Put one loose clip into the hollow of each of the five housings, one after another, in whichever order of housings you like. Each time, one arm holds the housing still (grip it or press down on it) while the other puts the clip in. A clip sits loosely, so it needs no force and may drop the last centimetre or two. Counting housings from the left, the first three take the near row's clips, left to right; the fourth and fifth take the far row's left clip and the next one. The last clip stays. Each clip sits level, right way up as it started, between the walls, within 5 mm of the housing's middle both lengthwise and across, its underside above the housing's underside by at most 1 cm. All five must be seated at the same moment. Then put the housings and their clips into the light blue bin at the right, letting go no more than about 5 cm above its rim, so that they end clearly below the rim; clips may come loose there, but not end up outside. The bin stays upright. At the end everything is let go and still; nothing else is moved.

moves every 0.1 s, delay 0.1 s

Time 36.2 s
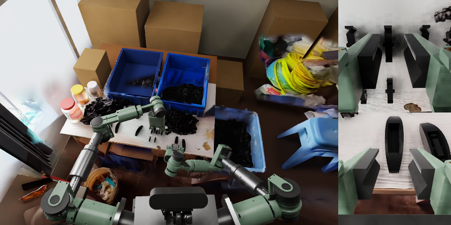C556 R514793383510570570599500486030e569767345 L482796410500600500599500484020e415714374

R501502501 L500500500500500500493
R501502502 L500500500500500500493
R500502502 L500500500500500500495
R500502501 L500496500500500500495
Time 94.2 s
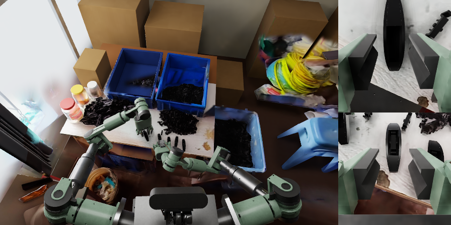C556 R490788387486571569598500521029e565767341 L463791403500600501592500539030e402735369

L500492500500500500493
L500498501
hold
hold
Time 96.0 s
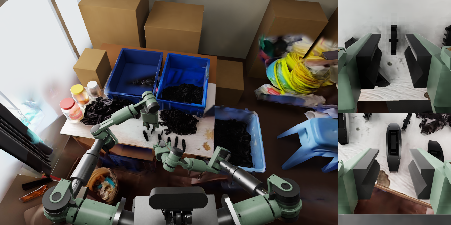C556 R490788387486571569598500521029e565767342 L473789412501600501599499485023e412727372

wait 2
R487501506500496500500e498497502
R458505518500488499500e493491505
R440508525500483500500e490486507
R452506519500487501500e493489506
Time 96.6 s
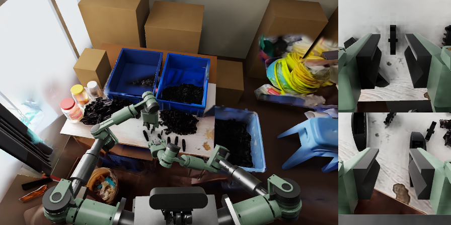C556 R478789391478571567595499532029e564765343 L473789412501600501599499485023e412727372

R481502508500495501500e496495503
R497500501
hold
hold
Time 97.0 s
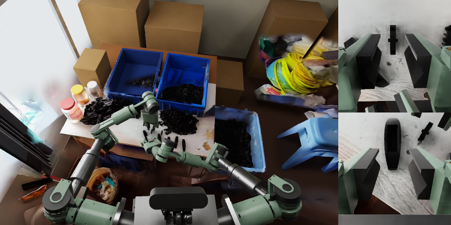C556 R469790395472571565592500540029e562763344 L473789412501600501599499485023e412727372

hold
R500502501 L499505500
R500503502 L499509499
R499504501 L499511498
R499504501 L499511498
R500503502 L500510498
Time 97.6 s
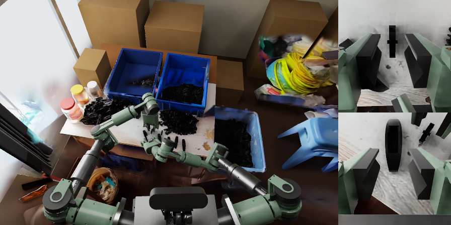C556 R469791395471570565591500540029e562763344 L473793411501600501599499485023e412729371

R500504502e499505493 L501508499
R499504501e498505492 L500506500
R499504501 L500504500
R500503501 L500502500500501500495
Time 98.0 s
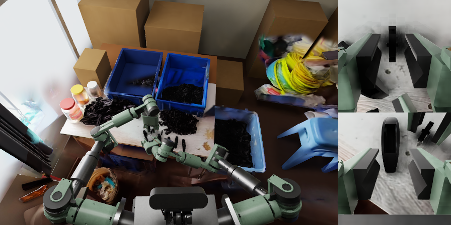C556 R469792396472570565592500540029e562764342 L473796411501600501599499485023e411730371

R500502501 L500501500500501500495
R499502501 L500500500500500500493
R499502501 L500500500500500500493
R500502501 L500500500500500500493
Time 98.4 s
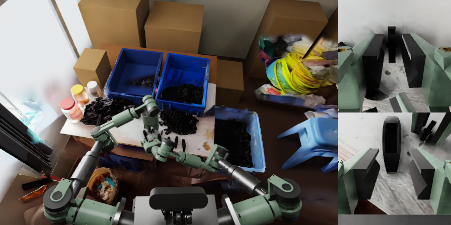C556 R469793397472570565592500540029e562764342 L473796411501600501599499484015e411731371

R500502502 L500500500500500500495
R499502502 L500497499500500500495
R499502501 L501494499500500500495
L501496500500500500495
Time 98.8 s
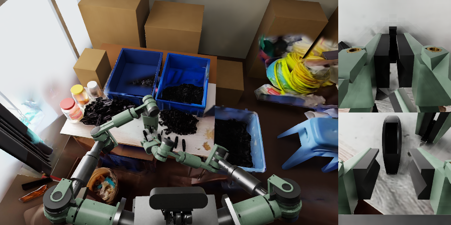C556 R468794397472570565592500540029e562765342 L473796411501600501599499484006e411731371

R500501501 L500496500500500500495
L499494500500500500495
R500501501e498503496 L499494501500500500506
Re498503495 L500495501
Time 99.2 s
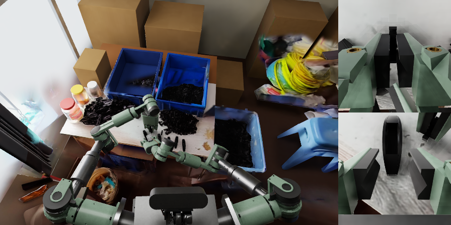C556 R468794398472570565592500540029e562765342 L473794411500600501599500484006e412730371

R500502500 L500495500
L500495500
L500496500
L500496500
